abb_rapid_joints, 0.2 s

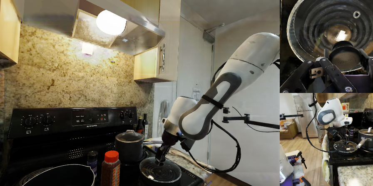R joints -9 0 0 -149 4 168 -5, 522 -80 123, 34 -4 -94, 11 99 0, 53. Camera 344 506 447, 47 -88 2, -88 -47 5
MoveAbsJ [-8.8,-0.4,0.4,-148.5,4.2,168.3,-4.8], vmax, fine, tool0;
g_MoveTo 52.6;

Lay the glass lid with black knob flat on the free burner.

MoveAbsJ [-8.7,-0.2,0.6,-149.4,5.0,169.5,-5.6], vmax, fine, tool0;
g_MoveTo 17.9;
